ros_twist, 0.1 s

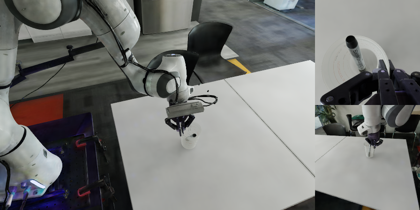R 570 -18 99, 3 -35 -94, -97 20 -11, 6. Camera 305 -431 771, 24 65 -72, 94 -34 0

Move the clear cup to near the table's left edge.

twist: {linear: {x: 0.004, y: 0.000, z: 0.006}, angular: {x: 0.01, y: -0.02, z: 0.01}}
gripper: {position: 0.000}
